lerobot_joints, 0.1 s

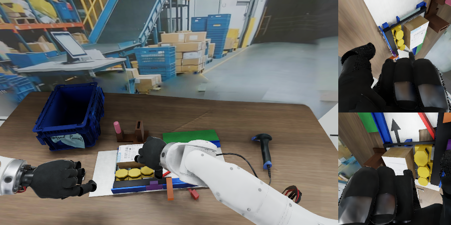R joints -65 -64 35 -102 -87 -19 27, 405 33 105, 0 6 -100, -73 -68 -5, 53, tips -30 -109 194, -24 -181 195, -19 -128 102, 4 -122 105, 16 -120 95. L joints 69 -6 -33 -102 90 -26 51, 316 237 151, 8 -24 -97, 30 -92 26, 34, tips -21 112 194, -22 161 198, -21 118 118, -1 113 120, 10 115 110. Camera 85 -14 684, 70 -1 -71, -2 -100 -1
{"right_j1.pos": -65.3, "right_j2.pos": -64.4, "right_j3.pos": 35.3, "right_j4.pos": -101.6, "right_j5.pos": -86.7, "right_j6.pos": -19.1, "right_j7.pos": 27.3, "right_grip.pos": 57, "right_thumb_x.pos": -30.2, "right_thumb_y.pos": -108.5, "right_thumb_z.pos": 194.3, "right_index_x.pos": -23.6, "right_index_y.pos": -181.2, "right_index_z.pos": 194.8, "right_middle_x.pos": -18.9, "right_middle_y.pos": -127.7, "right_middle_z.pos": 102.2, "right_ring_x.pos": 4.0, "right_ring_y.pos": -121.9, "right_ring_z.pos": 105.0, "right_little_x.pos": 16.2, "right_little_y.pos": -120.2, "right_little_z.pos": 94.8, "left_j1.pos": 68.5, "left_j2.pos": -5.9, "left_j3.pos": -33.2, "left_j4.pos": -102.2, "left_j5.pos": 90.1, "left_j6.pos": -25.5, "left_j7.pos": 50.5, "left_grip.pos": 37, "left_thumb_x.pos": -21.3, "left_thumb_y.pos": 111.8, "left_thumb_z.pos": 194.3, "left_index_x.pos": -22.3, "left_index_y.pos": 161.1, "left_index_z.pos": 198.1, "left_middle_x.pos": -20.6, "left_middle_y.pos": 118.2, "left_middle_z.pos": 118.5, "left_ring_x.pos": -1.3, "left_ring_y.pos": 113.5, "left_ring_z.pos": 120.1, "left_little_x.pos": 9.9, "left_little_y.pos": 114.8, "left_little_z.pos": 110.2}

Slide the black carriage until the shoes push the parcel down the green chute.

{"right_j1.pos": -62.8, "right_j2.pos": -56.8, "right_j3.pos": 30.9, "right_j4.pos": -105.2, "right_j5.pos": -91.5, "right_j6.pos": -28.4, "right_j7.pos": 17.6, "right_grip.pos": 52, "right_thumb_x.pos": -27.6, "right_thumb_y.pos": -110.6, "right_thumb_z.pos": 194.0, "right_index_x.pos": -21.4, "right_index_y.pos": -178.7, "right_index_z.pos": 194.5, "right_middle_x.pos": -18.9, "right_middle_y.pos": -127.7, "right_middle_z.pos": 102.2, "right_ring_x.pos": 4.0, "right_ring_y.pos": -121.8, "right_ring_z.pos": 105.0, "right_little_x.pos": 16.2, "right_little_y.pos": -120.2, "right_little_z.pos": 94.8, "left_j1.pos": 68.5, "left_j2.pos": -5.9, "left_j3.pos": -33.2, "left_j4.pos": -102.2, "left_j5.pos": 90.1, "left_j6.pos": -25.5, "left_j7.pos": 50.5, "left_grip.pos": 40, "left_thumb_x.pos": -21.2, "left_thumb_y.pos": 111.8, "left_thumb_z.pos": 194.2, "left_index_x.pos": -22.1, "left_index_y.pos": 160.8, "left_index_z.pos": 198.0, "left_middle_x.pos": -20.7, "left_middle_y.pos": 118.3, "left_middle_z.pos": 118.4, "left_ring_x.pos": -1.4, "left_ring_y.pos": 113.5, "left_ring_z.pos": 119.9, "left_little_x.pos": 9.9, "left_little_y.pos": 114.8, "left_little_z.pos": 110.2}
